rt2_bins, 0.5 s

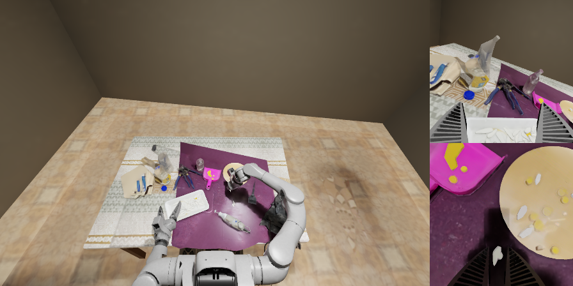R 551 -139 21, 20 10 -97, 42 -91 0, 25. L 357 260 183, 93 0 -36, 13 -94 32, 119. Camera -61 26 1289, 64 -3 -77, -1 -100 3

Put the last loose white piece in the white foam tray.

0 127 129 123 128 128 125 199 128 128 128 128 128 128 3
